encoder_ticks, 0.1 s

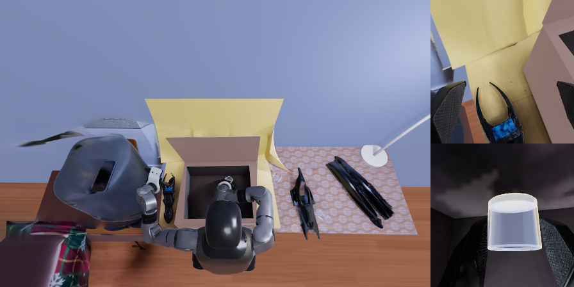R joints -80 -20 98 2 -52 29 79, 314 -22 36, 59 -20 -78, 29 96 -2, 42. L joints -16 56 34 -19 -18 75 -59, 299 282 170, 74 -32 -59, -36 -93 5, 82. Camera -86 12 1219, 47 3 -88, 2 -100 -2
1137,1823,3158,2066,1457,2375,2948,42,1868,2690,2434,1828,1847,2900,1382,82

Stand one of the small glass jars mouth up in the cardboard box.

1140,1843,3168,2092,1440,2387,2942,35,1868,2690,2434,1828,1847,2900,1382,82
